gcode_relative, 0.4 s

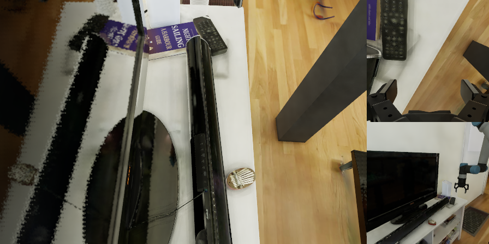R 400 34 161, -4 8 -100, -88 -47 0, 80. Camera 535 595 542, 4 -46 -89, -100 -7 -1

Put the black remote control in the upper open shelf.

G91 G1 X59.9 Y2.9 Z-93.3 A2.3 B1.7 C-6.4 S79.9
